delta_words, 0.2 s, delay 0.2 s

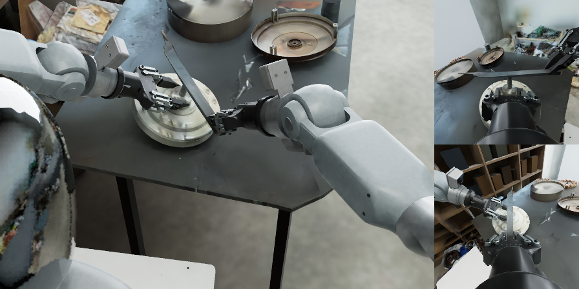R -11 901 841, -53 63 57, 81 20 55, 22. L -80 939 939, 68 61 40, 36 19 -91, 47. Camera 1033, 0 76 65, 100 1 0

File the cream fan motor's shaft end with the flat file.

R left 23 up 11 away 51 tipnear 1 tipright 1 close 22 L right 0 close 45
